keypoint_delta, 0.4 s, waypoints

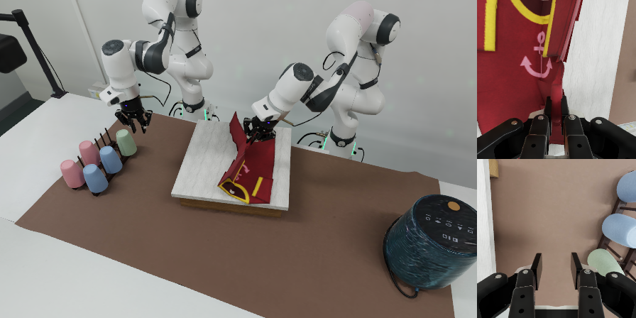R -388 788 903, 0 100 0, -100 0 5, 36. L 45 779 833, -43 90 10, -89 -44 13, 12. Camera 1047, 0 73 69, 100 0 0

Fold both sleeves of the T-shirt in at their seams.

R500500500495500500504500500 L586565491478482498454478501
